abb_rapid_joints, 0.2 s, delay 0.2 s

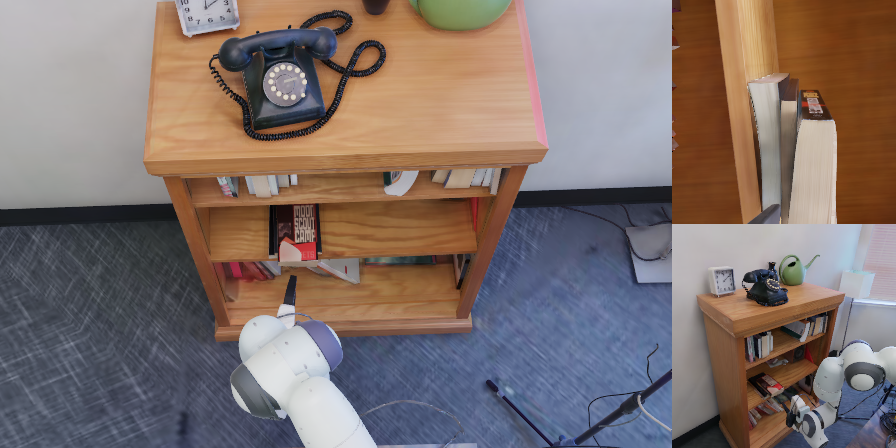R joints 36 54 -2 -122 -137 97 139, 601 196 72, 99 -14 -4, 3 -7 100, 84. Camera -211 91 2061, 45 0 -89, -1 -100 0
MoveAbsJ [35.8,54.4,-1.5,-121.6,-136.7,96.7,138.6], vmax, fine, tool0;
g_MoveTo 83.8;

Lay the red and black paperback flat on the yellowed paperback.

MoveAbsJ [36.9,52.1,-1.2,-124.7,-135.4,95.2,137.9], vmax, fine, tool0;
g_MoveTo 84.5;
